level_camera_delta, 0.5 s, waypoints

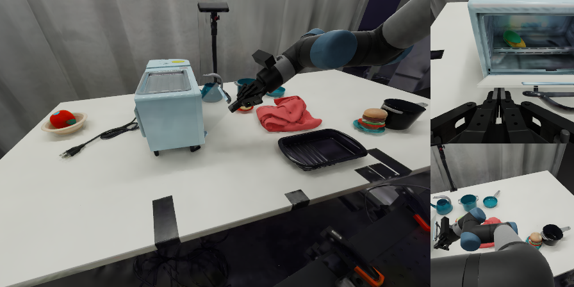R 55 247 522, -80 58 -17, -20 0 98, 1. Camera 379, -2 60 80, 100 3 0

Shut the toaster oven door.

R454467491500500501499
